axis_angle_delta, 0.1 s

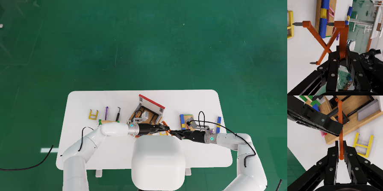R 471 -175 176, 29 74 -61, 60 -64 -48, 9. L 493 -145 181, 22 -83 -51, 17 -48 86, 12. Camera 75 8 1393, 47 1 -88, 4 -100 1

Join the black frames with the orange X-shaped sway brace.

right position: -0.1 -0.1 -0.2; rotation: -0.53 0.83 0.19 0.1; gripper: 0.0
left position: 0.0 0.0 0.0; rotation: 0.04 0.98 -0.18 0.1; gripper: 0.0
